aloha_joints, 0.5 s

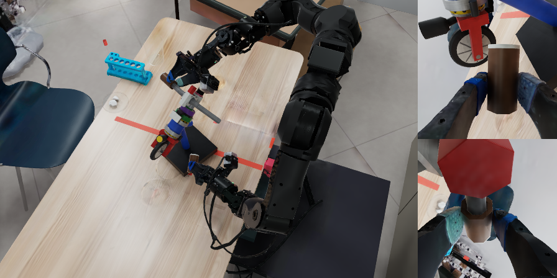R joints 62 40 -76 98 -17 32 -19, 392 1 278, 64 53 -55, 37 42 83, 25. L joints -3 -45 65 75 10 44 -13, 272 141 111, 90 -40 -17, -34 -41 -84, 25. Camera -20 739 1240, 21 -52 -83, -93 -38 0
[-0.056, -0.787, 1.128, 1.314, 0.177, 0.770, -0.223, 0.26, 1.087, 0.689, -1.324, 1.718, -0.299, 0.563, -0.330, 0.27]

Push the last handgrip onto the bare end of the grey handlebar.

[-0.139, -0.827, 1.020, 1.165, 0.512, 0.709, -0.579, 0.00, 1.085, 0.690, -1.327, 1.716, -0.301, 0.563, -0.327, 0.00]
